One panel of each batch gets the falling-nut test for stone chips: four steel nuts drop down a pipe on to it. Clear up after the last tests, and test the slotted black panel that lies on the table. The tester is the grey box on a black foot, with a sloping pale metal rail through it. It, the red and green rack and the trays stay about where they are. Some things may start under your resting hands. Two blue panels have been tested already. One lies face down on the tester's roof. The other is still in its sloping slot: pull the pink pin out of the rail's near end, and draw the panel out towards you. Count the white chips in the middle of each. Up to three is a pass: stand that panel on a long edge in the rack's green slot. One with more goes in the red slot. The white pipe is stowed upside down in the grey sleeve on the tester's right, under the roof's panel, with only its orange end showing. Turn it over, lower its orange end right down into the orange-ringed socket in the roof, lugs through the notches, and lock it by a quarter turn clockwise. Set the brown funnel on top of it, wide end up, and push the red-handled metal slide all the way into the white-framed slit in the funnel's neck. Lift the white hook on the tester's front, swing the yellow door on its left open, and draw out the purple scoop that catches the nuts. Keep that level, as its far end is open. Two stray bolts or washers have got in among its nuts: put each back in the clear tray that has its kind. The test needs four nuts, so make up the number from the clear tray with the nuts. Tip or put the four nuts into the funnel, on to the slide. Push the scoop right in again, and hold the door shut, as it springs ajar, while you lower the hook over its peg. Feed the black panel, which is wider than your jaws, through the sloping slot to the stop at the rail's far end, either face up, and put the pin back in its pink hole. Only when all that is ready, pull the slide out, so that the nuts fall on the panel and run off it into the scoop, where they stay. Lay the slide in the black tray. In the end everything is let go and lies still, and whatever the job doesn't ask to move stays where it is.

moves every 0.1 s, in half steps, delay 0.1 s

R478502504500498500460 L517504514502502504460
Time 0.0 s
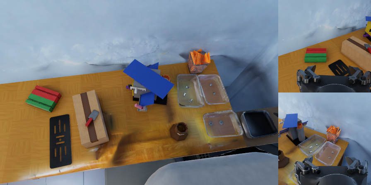C563 R636669320449555566578497563090e632650190 L356672283532559574593498462090e390644162

R455502508500496498460 L536510527503504508460
R416504514500492496460e500474482 L566516544505506514460
R394504516500490496473e502466480 L581520558506508519460e509502491
R370514512497486494485 L604524570508512523472e505498494
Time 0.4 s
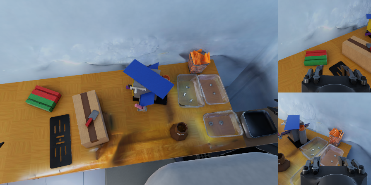C563 R626668323448555565576495564044e632649189 L364675290528559575592506461042e391645161

R362512517499486494494 L614528573508512525485
R353508521501484494500 L622530575508514525500
R353506521502484496500e518476520 L619526577510514523500
R353504521502484496500e527464531 L619526577510514523500
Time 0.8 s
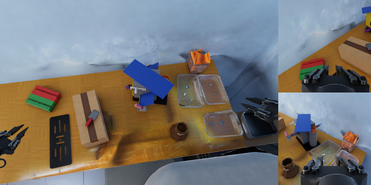C563 R600670327445557561571493570034e633646191 L384680305522559578586525456021e390645163

R356514515499484494500 L618526575510512525500
R354512517499484494500 L620526575514514527500
R352508518501484494500 L622526573516516528500
R350504518501484494500e543450602 L622526571518516526500e430446602
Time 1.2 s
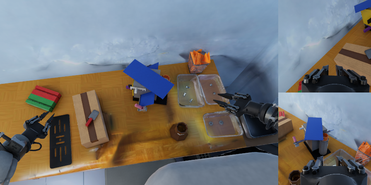C563 R573672332443559557565490575034e639641201 L405685321516555582576546454021e381642174

R350504518501482494500e543436620 L620526569520516528500e425424638
R350514512499480492500 L621530565521518530500
R350516512499482492500 L619530565523520530500
R350516512501482492500 L617532563525520532500
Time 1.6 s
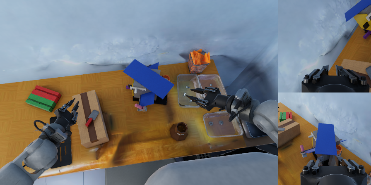C563 R545673338440561553558488580034e645631224 L429688337514543589559569458021e369627206

R350518510501482490500 L613538563527520535500
R361546501499482486500 L617538561531520535500
R368572494500484482500 L610532566533520535500
R395606484498488478500 L612528567533520535500
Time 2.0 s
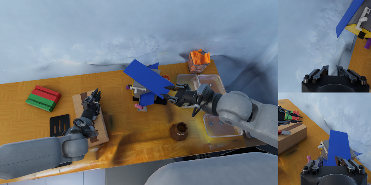C563 R519678341441564549551483584034e642620258 L452693351518525595535589470021e376615256

R412622472498488476500 L608522572537520536500
R433622468498492478500 L597522563533518531500
R443612469498492480500e407490614 L579520557528514527500
R458584474497494486500e422484585 L556514543520510520500e571518561
